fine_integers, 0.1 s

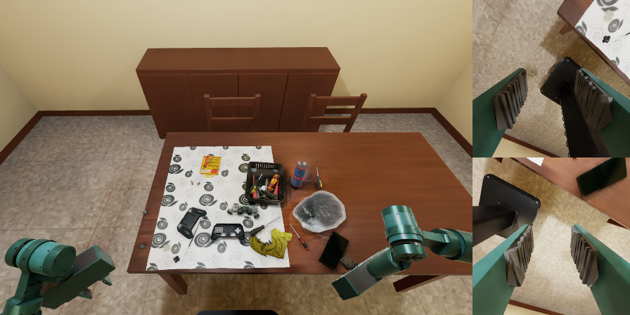R 218 -319 288, 5 1 -100, 45 -89 1, 36. L 210 400 289, 0 -1 -100, 61 -79 1, 46. Base. Head 0 48. Camera 63 3 1022, 66 0 -75, -1 -100 0
21789,-31870,28815,-30545,-7242,-751,3619,21005,40038,28913,29640,10123,-7,4638,0,0,0,-3,8461

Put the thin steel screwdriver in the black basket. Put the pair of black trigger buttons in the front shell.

21796,-31876,28814,-30554,-7235,-765,3605,21007,40032,28915,29647,10113,-33,4625,928,68,0,0,8458
